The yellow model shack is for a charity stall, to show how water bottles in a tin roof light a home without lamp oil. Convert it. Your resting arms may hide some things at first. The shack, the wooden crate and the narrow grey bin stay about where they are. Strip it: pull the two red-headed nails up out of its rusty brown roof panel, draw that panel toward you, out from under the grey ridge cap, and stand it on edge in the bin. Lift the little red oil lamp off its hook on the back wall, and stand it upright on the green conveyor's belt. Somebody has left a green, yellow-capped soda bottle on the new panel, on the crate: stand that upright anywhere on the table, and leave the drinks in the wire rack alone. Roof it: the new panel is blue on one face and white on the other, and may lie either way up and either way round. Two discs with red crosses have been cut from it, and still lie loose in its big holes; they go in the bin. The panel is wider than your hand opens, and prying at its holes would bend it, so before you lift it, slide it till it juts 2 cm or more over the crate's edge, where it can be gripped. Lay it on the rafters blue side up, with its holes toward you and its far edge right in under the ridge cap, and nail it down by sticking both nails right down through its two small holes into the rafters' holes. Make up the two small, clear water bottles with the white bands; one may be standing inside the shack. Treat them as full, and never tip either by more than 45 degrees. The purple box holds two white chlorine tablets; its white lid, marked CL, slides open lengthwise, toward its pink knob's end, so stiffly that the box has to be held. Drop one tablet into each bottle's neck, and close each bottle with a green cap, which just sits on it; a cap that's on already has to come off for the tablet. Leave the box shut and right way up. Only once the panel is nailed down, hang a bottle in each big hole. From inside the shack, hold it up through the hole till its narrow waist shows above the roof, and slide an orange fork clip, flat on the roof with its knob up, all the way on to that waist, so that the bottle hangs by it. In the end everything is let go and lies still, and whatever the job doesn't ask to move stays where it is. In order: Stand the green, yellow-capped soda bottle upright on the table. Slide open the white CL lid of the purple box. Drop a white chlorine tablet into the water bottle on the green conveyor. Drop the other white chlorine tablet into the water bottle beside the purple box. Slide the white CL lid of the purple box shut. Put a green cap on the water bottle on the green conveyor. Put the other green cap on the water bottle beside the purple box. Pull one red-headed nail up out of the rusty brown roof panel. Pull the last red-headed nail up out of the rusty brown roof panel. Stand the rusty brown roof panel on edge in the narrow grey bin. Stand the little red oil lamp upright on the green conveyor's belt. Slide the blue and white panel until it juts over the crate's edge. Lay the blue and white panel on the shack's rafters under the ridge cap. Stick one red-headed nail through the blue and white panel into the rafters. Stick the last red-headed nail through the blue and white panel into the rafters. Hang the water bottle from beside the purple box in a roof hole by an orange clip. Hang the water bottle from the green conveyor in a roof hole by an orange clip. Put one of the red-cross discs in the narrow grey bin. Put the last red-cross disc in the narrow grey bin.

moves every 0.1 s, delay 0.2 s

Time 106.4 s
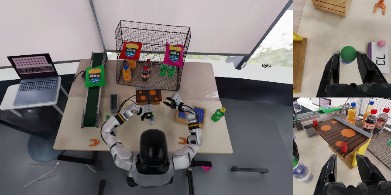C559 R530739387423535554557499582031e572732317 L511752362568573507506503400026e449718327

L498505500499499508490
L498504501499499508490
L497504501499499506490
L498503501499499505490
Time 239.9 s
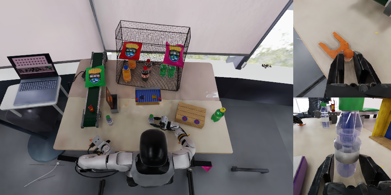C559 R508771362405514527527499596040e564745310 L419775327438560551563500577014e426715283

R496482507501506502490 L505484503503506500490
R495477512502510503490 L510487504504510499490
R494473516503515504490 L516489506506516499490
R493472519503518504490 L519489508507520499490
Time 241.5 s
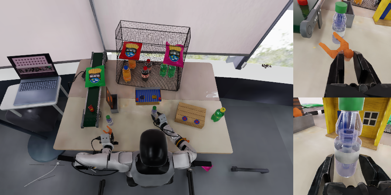C559 R514771378446518582584500555040e565748304 L445759337499541591599488507014e426705284

R498488523503500502490 L537487511503523503490
R498488526503500502490 L538487511502523503490
R498487526503501502490 L538486512501522504490
R498487524504500502490 L537487513499521505490
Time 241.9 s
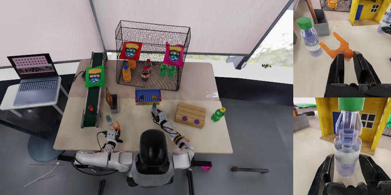C559 R514771385448518583585499553040e562748308 L459754342523537590597492478014e426702286

R498487516504500503490 L524492508499513503490
R498487514504500503490 L524492508498513503490
R497487515504500503490 L529490510499516504490
R497487513504500502490 L524491509499513503490
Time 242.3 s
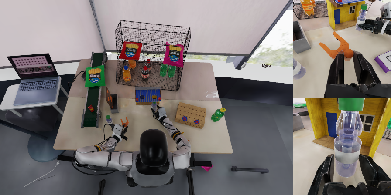C559 R514771391448518583585499553040e558746313 L470750346542538583590497456014e427700288

R498488512504500502490 L524492509498513504490
R497488511504500502490 L528489512498515504490
R497488510504500503490 L524489511499513503490
R497488507504500503490 L522491513496512504490
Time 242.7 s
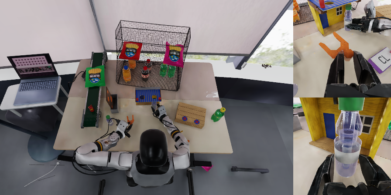C559 R514771394448518583585499553040e555746315 L479747349554540574581501441014e427701290

R497489506503500502490 L523490518496512506490
R496489506503500502490 L522489519496512505490
R496489505503500502490 L520491519494511506490
R497488505503500502490 L520490522494511506490
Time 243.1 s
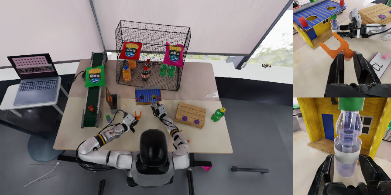C559 R514771396447517583584500554040e554745316 L490742355565543563568503427014e427708296

R496488504503500501490 L522489523494511506490
R496489504503500501490 L515494520493508506490
R496489504504500501490 L512493517495506505490
R497489503504500502490 L509492516497505504490
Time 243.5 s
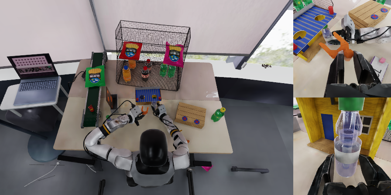C559 R514771396447518583585500553040e553745317 L499739361571551549556503417014e432713309

R497489502504500502490 L508491514499504502490
R497490502503499501490 L506491512499503501490
R497490502503499501490 L506490510500503500490
R498494501 L506489509500503500490
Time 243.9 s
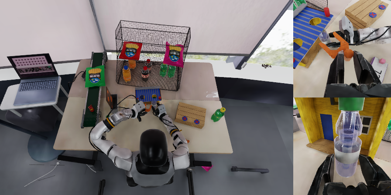C559 R514770396448517584585500553040e553745317 L503738365571557541550501413014e437712317

R499497500 L507489509
R501504499 L507488508501502500490
R501505499 L507488508501503499490
R501505499 L505488507
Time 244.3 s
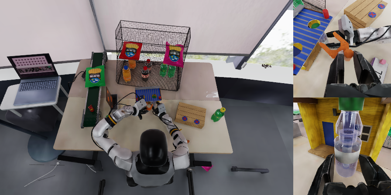C559 R513767397447513584585499553040e553744317 L505738368571559537546500411014e439711320

R501505499 L503490506
R501503499 L503489504
R501502499 L504488503503500498490
L504488503503500498490
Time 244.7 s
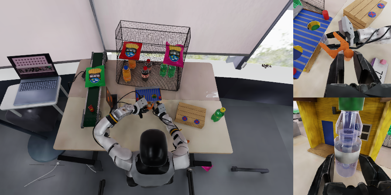C559 R513768397447514584585499553040e553744317 L505738369571560535545500411014e441711322

L504488502502500498490
L503490502
L501494501
L501497500
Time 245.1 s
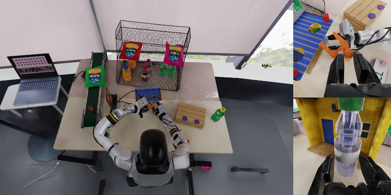C559 R513768397447515584585499553040e553744317 L506736369572560536545501410014e441710322

L501498500
hold
hold
hold
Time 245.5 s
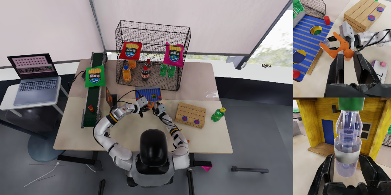C559 R513768397447515584585499553040e553744317 L506735370572559537545501411014e441710322

hold
L501500501
L501501502
L502503505
L503504509
L505505512500499501490
L504506514
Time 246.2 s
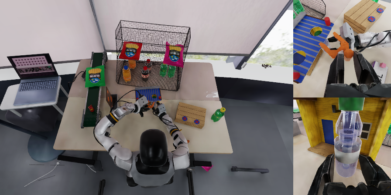C559 R513768397447515584585499553040e553744317 L507735370573558536545500411014e442710323

L503507514500498502490
L503506515
L503506514500498502490
L503507513
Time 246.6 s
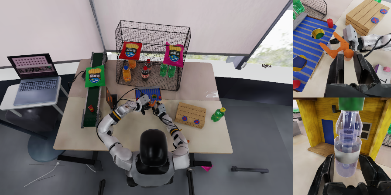C559 R513768397447515584585499553040e553744317 L509736374572559536546499411014e446711326

L502508511499498502490
L501507509499499502490
L500505506499500502490
L498504503499500502490
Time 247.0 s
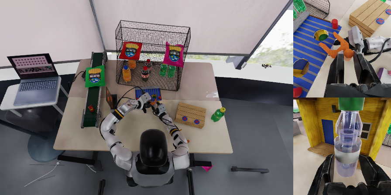C559 R513768397447515584585499553040e553744317 L510738378571560537548498412014e449711328

R499500501 L499503502
R499500501501499500490
R499499503502498501490
R499497505503497501490
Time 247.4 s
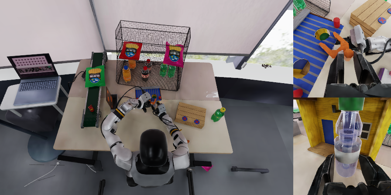C559 R513768397447515584585499553040e553744317 L510740379570562536548496412014e450711329

R499496505503497501490
R502498504
R502498502
R500497501
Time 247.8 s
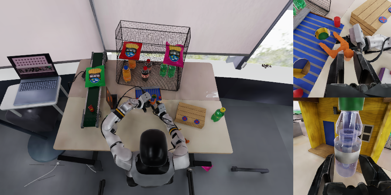C559 R513768398444512582583498556040e550743319 L510740380570562536548497412014e451711329

R499494501
R499495500
R500492500
R499490500
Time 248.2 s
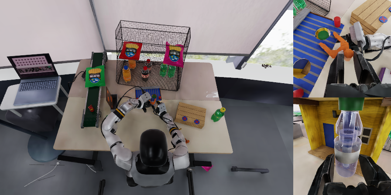C559 R513766399444511582582498557040e551743319 L510740380569562536548498412014e451711329

R497492499
R497494499
R498494499
R499493500
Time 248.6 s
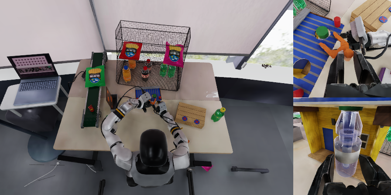C559 R513763399444511582583498556040e554743319 L510740380569562536548498412014e451711329

R498493500
R498495499
R499495499
R500497500
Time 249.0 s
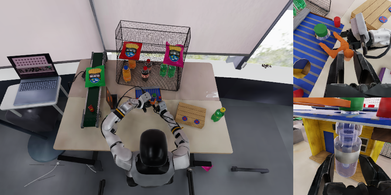C559 R513760399444511582582498557040e556742319 L510740380570562536548498412014e451711329

hold
hold
hold
hold
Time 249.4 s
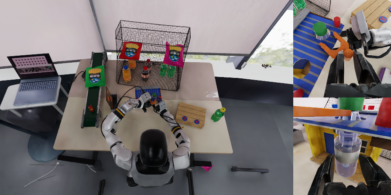C559 R513759399444511582582498557040e556742318 L510740380570562536548498412014e451711329

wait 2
R500499500 L500502500
R500498500 L500503499
R499496500 L500504499500500499490
R499495500501499500490 L500505500
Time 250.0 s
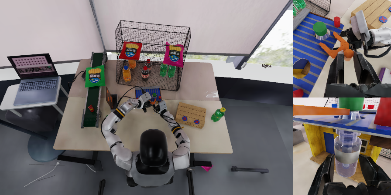C559 R513760399444512582583499556040e557742318 L510740380570562536548498412014e451711329

R500493501 L499504501
R500492501 L499503501
R499491500 L498504501
R499490500 L498503501
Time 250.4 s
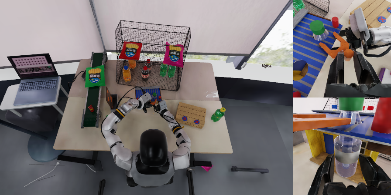C559 R513758399444512582582498557040e557742318 L511740379571561536547498412014e450711329

R500490501 L498503500
R500491501 L498503501
R500490501 L498502501
R500490501
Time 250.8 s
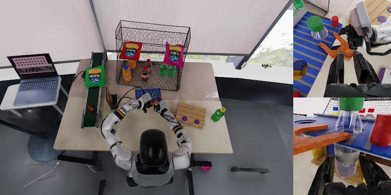C559 R513756399443512581582498557040e559741319 L511741379571561536547497412014e450712329

R500491501
R500493501
R501495502
R502495502
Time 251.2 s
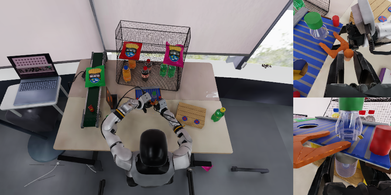C559 R513754398443512581582498558040e560741319 L511741379571561536547497412014e450712328

R502496502
R502496502
R502497501
R501498501
R500498500
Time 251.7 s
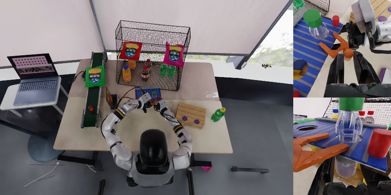C559 R513753399443512581582498557040e560740319 L511741379571561536547497412014e450712328

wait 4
L500501501
L500501502
L501501505
L503501507
L505501509
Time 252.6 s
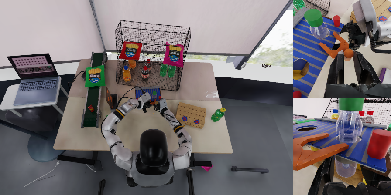C559 R513753399443512582582498557040e560740319 L510741380571561536547497412014e451712329

L505501511501500501490
L505502510
L504502510
L504502510501501500490
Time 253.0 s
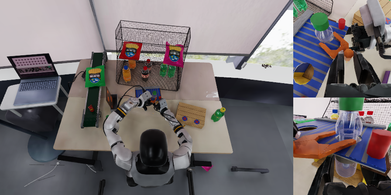C559 R513753399444512582582498557040e560740319 L511741384570561537548498412014e453711330

L504502509
L504502508502500500490
L504502508
L503501505
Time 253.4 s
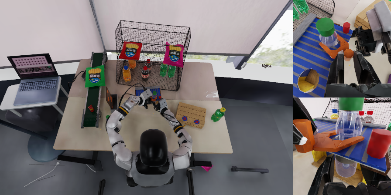C559 R513753399444512582582498557040e560740319 L512741387571560537547499412014e457711331

L503501505
L503501506
L503501505
L502502504501501501490
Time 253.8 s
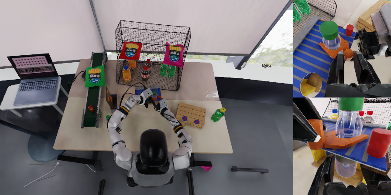C559 R513753399444512582582498557040e560740319 L513742389571560538548499412014e459711332

L501502501
L501501501
hold
hold
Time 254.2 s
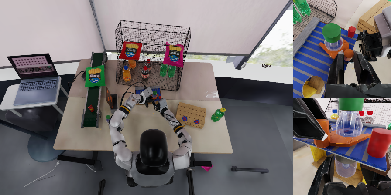C559 R513753399444512582582498557040e560740319 L514742390571559538547500412014e460711333

hold
hold
hold
hold
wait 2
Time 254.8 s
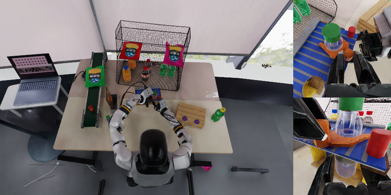C559 R513753399444512582583498556040e560740319 L514742390571560538547500412014e460711333

hold
L500501500500500500514
L500501500500500500510
L500500500500500500507
L502498498
L502498498
L502497498
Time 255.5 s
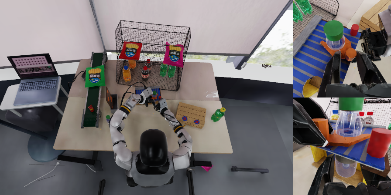C559 R513753399443511582582498557040e560740319 L513743391569561539548501412024e461711333

L502498499
L501498499
L500498500
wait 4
L499498500
L497496499
R500502500 L495491497
R500503500 L494488496
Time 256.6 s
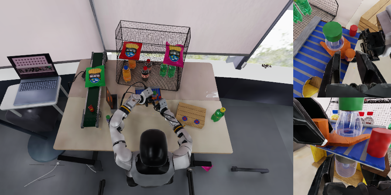C559 R513753399443511582582498557040e560740319 L513742391570560539548501412024e460711333

R500502500 L496488496
R501502499 L497490496
R501503499 L498491496
R501503499 L497491497
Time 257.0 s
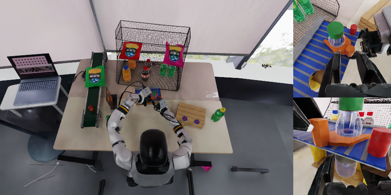C559 R513753399444511582582498557040e560741319 L510739390569561539548502412024e458709332

R501503499 L498490497
R501503499 L499492498
R501503499 L499493497
R501503499 L499493497
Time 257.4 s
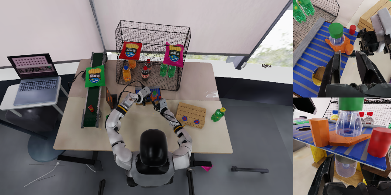C559 R513753399444511582582498557040e560741319 L509737389569561539548502412024e456708331

R500503500499500500514 L499494498
R500502500499500500513 L501496499
R500502500499500500512 L501497500
R502504501 L501497500
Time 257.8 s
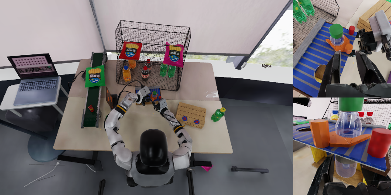C559 R513753399443510582582498557045e560741318 L508735388569561539548502412024e455707331

R502503501 L500498500
R502503500
R501503500
R501503500
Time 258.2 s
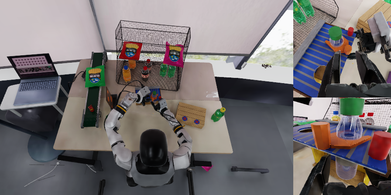C559 R513753399443510582582498557052e560741319 L509735388570560539548501412024e455707331

R500503500
R500502499
R500502499
hold
hold
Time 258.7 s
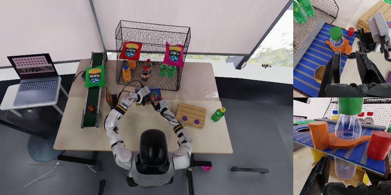C559 R513753399443511582582498557052e560741319 L508735388570560539548501412024e455707331

hold
R502501497 L498501496500499499506
R504502494 L495503491501498499506
R508502488 L490506479502495498522
R511502484 L487509469503494498519
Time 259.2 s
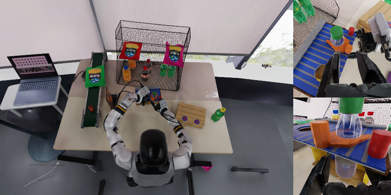C559 R513753398443511582582498557052e561741318 L507735388570560540549501413027e453708330

R510501483 L485510464504493497525
R508499484 L486506465506493496516
R506499488 L490504472505495496508
R506499490 L486504477506493495500
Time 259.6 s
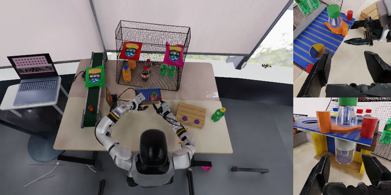C559 R517755393443512582582498557052e565742313 L500740379565558548558503419058e442712322

R506499491 L481507479507491495500
R507499491 L476509481507489495500
R508497486500499500495 L480506481508490494500
R509494482500499499495 L477507483508489494500
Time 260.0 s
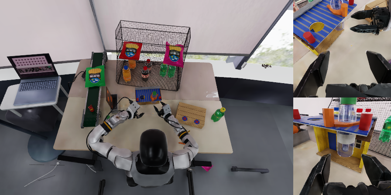C559 R519756389443512581582498558052e569742310 L492744370561554559567505426062e433715310

R509494480500498499500 L474509483508488495500
R507491474499496498492 L475508484510489494500e490498467
R510489469498495497492 L474508484510489494500e493498469
R511488467498495497495 L472507485510488495500
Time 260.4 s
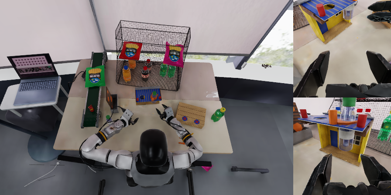C559 R523755382442513580581497559046e574740305 L481750363553547571578505438062e427714298

R513491467497494497495 L472504486511488496500
R516493467497492497495 L472507484510488496500
R519495468497492495500 L471511483509488496500
R520496469497491496500 L470514481508488496500
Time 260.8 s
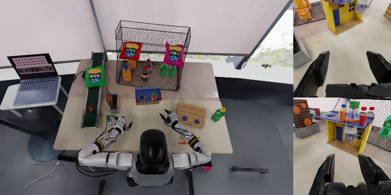C559 R528753371437520575576495565038e583734297 L470754358542538583588506453062e426713288

R523500470496490495500 L469515480507488496500
R526502472496490494500e509476479 L469517479506488496500
R527502472497490494500e506477481 L469518480506487496500
R530502474498491493500 L469519481505487496500
